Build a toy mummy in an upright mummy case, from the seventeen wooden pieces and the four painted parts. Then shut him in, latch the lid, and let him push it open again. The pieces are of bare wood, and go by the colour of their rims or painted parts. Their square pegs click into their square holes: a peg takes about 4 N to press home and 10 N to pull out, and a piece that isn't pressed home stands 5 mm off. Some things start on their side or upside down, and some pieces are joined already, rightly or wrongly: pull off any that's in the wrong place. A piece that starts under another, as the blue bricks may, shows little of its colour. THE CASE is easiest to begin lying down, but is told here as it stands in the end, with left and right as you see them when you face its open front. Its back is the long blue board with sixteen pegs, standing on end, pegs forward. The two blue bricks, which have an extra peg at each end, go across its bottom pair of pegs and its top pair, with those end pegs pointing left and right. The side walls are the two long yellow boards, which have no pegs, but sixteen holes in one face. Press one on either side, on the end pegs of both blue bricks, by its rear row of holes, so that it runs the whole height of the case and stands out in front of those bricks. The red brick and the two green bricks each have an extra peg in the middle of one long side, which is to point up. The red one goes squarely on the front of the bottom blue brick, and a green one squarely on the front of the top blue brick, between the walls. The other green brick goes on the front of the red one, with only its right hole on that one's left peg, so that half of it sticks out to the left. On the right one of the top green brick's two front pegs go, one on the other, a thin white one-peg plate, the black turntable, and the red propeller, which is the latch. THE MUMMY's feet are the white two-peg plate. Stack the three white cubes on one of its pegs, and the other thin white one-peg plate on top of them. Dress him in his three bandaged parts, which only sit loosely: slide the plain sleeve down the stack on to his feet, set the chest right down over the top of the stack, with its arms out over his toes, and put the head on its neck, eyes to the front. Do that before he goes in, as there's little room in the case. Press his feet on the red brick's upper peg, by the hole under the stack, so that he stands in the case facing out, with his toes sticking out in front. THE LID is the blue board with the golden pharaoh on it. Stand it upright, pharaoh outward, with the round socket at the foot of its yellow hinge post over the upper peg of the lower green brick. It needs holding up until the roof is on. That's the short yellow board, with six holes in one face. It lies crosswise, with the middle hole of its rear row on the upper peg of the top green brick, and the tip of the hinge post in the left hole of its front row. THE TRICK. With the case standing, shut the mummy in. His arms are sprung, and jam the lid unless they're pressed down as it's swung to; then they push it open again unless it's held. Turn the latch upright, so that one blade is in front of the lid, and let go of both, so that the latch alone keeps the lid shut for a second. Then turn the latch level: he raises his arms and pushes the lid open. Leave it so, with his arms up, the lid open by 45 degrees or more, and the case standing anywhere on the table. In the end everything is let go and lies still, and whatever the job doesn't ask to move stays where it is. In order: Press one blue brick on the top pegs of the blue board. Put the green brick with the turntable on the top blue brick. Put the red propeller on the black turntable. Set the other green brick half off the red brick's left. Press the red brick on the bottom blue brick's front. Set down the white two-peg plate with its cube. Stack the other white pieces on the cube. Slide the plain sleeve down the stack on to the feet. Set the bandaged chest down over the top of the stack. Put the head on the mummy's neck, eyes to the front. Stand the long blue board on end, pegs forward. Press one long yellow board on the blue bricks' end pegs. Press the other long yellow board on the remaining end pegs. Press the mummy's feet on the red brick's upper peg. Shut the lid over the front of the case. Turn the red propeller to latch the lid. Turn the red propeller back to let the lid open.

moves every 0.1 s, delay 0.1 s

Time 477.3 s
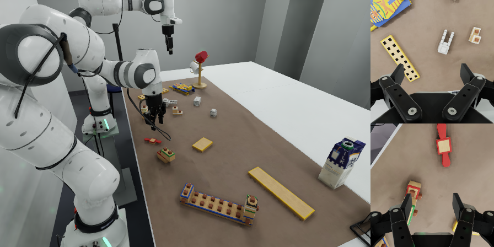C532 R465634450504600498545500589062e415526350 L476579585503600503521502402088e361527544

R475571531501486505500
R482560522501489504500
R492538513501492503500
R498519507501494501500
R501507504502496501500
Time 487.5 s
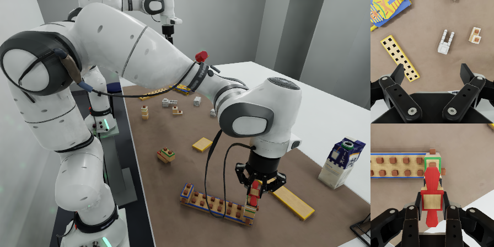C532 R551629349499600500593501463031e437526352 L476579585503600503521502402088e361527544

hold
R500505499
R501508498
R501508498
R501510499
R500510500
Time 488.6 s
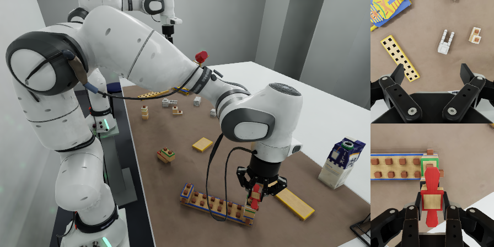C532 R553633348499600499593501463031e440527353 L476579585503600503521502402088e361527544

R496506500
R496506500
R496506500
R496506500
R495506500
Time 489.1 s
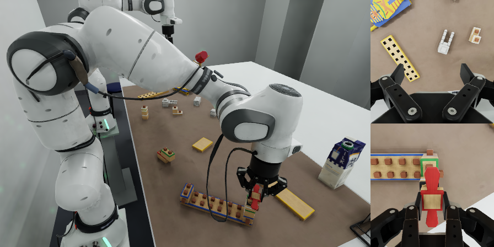C532 R553633348499600500593501463031e440527353 L476579585503600503521502402088e361527544

R495506500
R495501500
R495497500
R495497500
R495497500
R495497500
R495497500
R495497500
R495497500
R496497500
R496497500
R497497500
R498498499
hold
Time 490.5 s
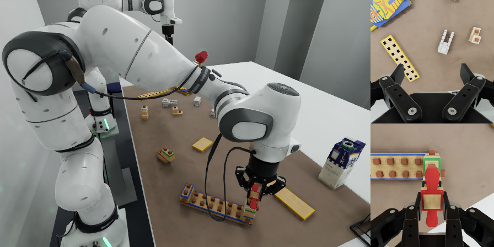C532 R551632349499600500593501463031e439527352 L476579585503600503521502402088e361527544

hold
hold
R501501499
R501501499
R501501499
R501501499
R501501499
R501501499
R501501499
R501501499
R501501499
R501501499
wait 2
R502504499
R503507499
R504509500
R504509500
R505506500
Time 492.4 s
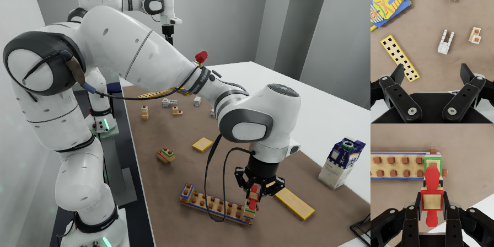C532 R551633348498600500593502464031e439527352 L476579585503600503521502402088e361527544

R504506500
R504506500
R504506500
R504506500
R504506500
R503506500
R502506500
R502506500
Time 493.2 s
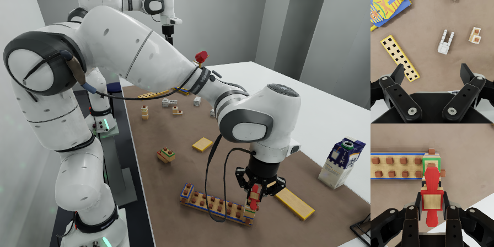C532 R552633348499600500593501464031e439527352 L476579585503600503521502402088e361527544

R500502500
R499498500500499500490
R499498500
R499498500
R499498500
R499498500
R499498500
R499498500
R499498500
R499498500
R499498500
R499498501
R499498501
R499498500
R499498500
R499498500
R499498500
R499498500
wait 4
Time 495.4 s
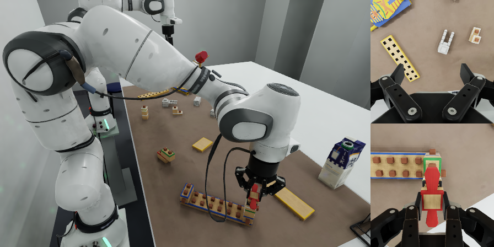C532 R552632349499600500594501465031e439527352 L476579585503600503521502402088e361527544

R500503500
R500507500
R499510500
R499510500
R500509500
R501508500
R501508500
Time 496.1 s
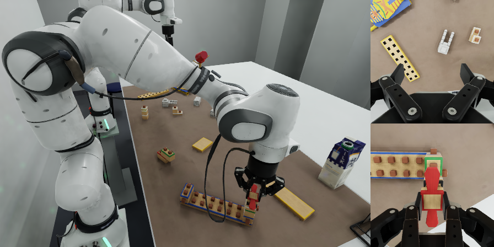C532 R551633349499600500594501465031e439527352 L476579585503600503521502402088e361527544

R501508500
R501507500
R501507500
R500507500
R500507500
R500503501
R501498501500501500490
R501498501
R501498501
R501498501
R501498501
R501498501
R501498501
R501498500
hold
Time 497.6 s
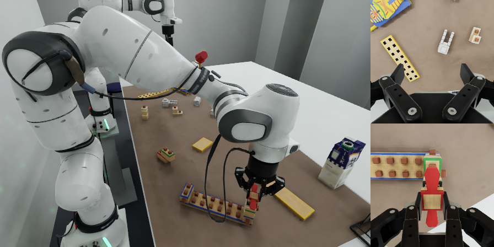C532 R551633349499600500593500464031e439527352 L476579585503600503521502402088e361527544

hold
hold
hold
hold
hold
hold
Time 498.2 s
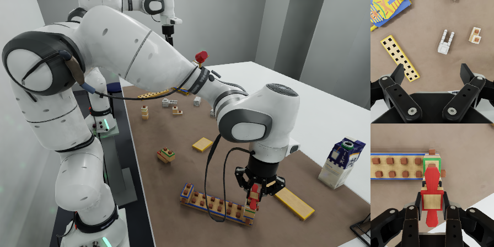C532 R552633349500600500593500464031e439527352 L476579585503600503521502402088e361527544

R500497500
R499495500
R499496500
R499497500
R499498501
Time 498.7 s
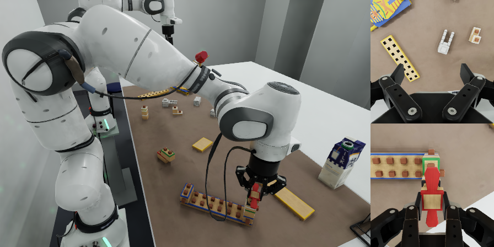C532 R552631349500600500593500464031e439527352 L476579585503600503521502402088e361527544

R498499501
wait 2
R499502500
R499506500
R500509500
R500512500
R500514500
R500513500
R501512500
R503511500
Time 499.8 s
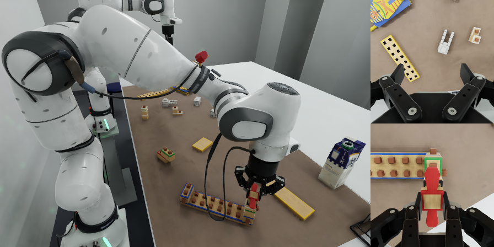C532 R551632349498600500593501464031e438527352 L476579585503600503521502402088e361527544

R503510500
R503510500
R503509500
R502507500
R500507500
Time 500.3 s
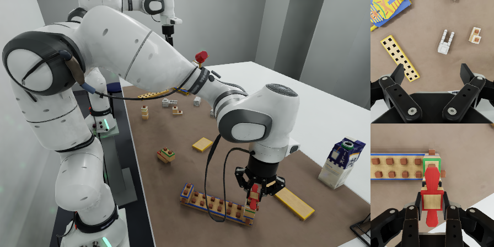C532 R552633349500600500593500464031e439527352 L476579585503600503521502402088e361527544

R500507500
R500501500
R500494500
R500490499
R499486499
R499486499
R499486499
R498486499
R498487499
R498488499
R498492499
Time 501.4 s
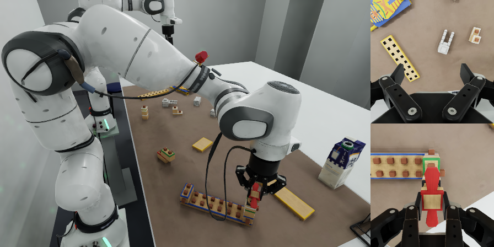C532 R552630349499600500593501464031e438527352 L476579585503600503521502402088e361527544

R498496499
hold
R500502499
R500502499
R500502499
R500502500
R500502500
R500502500
R500502500
R500502500
R500502500
R500502500
R500502500
R500502500
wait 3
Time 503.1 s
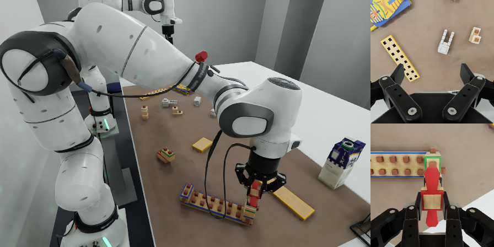C532 R551629348499600500593501464031e437526352 L476579585503600503521502402088e361527544

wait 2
R502504500
R503507500
R503508500
R502508500
R502508500
R501508501
R501509501
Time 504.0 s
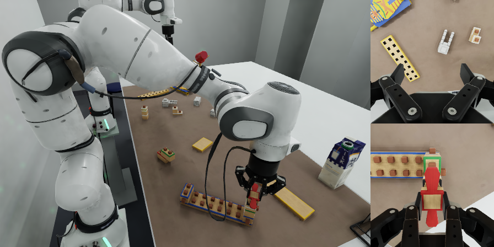C532 R551632348499600499593501464031e439527352 L476579585503600503521502402088e361527544

R501508501
R501506501
R500506501
R500506501
R500506501
R500506501
R500506501
R499506501
R499506501
R499501501
R499497501
R499497501
R499497501
R499497501
R499497501
R499497501
R499497501
R499497501
R499497501
R499497501
R499497501
R499497501
R500497501
R500497501
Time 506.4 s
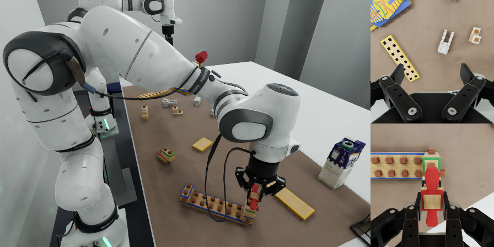C532 R552632348499600499593500464031e439527352 L476579585503600503521502402088e361527544

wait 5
R501504500
R501507500
R501510500
R501510500
R501510500
R501510500
